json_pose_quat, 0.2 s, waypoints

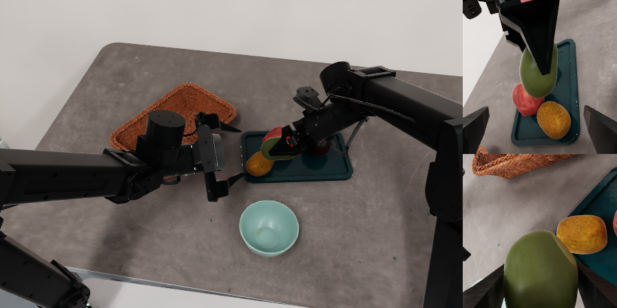R 371 -40 125, -7 69 -72, 74 -45 -50, 56. L 325 47 154, 54 -74 -39, -77 -25 -59, 81. Camera -135 -2 722, 62 8 -78, 13 -99 0
{"right": {"position": [0.371, -0.040, 0.125], "rotation": [0.355, -0.841, -0.389, -0.124], "gripper": 0.056}, "left": {"position": [0.325, 0.047, 0.154], "rotation": [0.065, 0.569, -0.610, 0.548], "gripper": 0.081}}

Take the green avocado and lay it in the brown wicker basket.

{"right": {"position": [0.362, -0.027, 0.127], "rotation": [0.376, -0.836, -0.389, -0.087], "gripper": 0.017}, "left": {"position": [0.324, 0.044, 0.152], "rotation": [0.055, 0.545, -0.623, 0.558], "gripper": 0.080}}
